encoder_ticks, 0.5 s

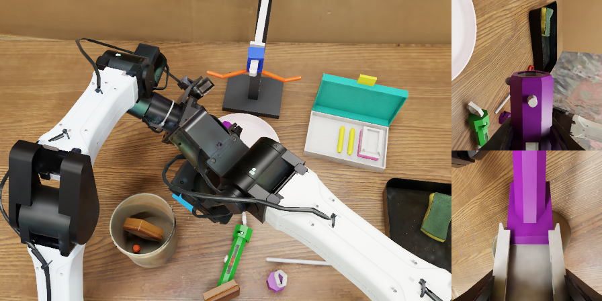R joints 48 92 88 -60 -6 80, 249 48 224, 23 40 -88, -45 -76 -47, 45. L joints -13 126 107 -74 63 4, 372 6 177, -23 -86 -45, -16 -42 89, 24. Camera -2 -2 867, 46 -1 -89, 1 -100 1
2592,3091,3047,1360,1975,2963,45,1899,3479,3264,1207,2765,2099,24

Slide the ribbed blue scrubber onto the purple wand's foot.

2574,3105,3034,1387,1971,2946,43,1899,3479,3265,1206,2765,2100,0
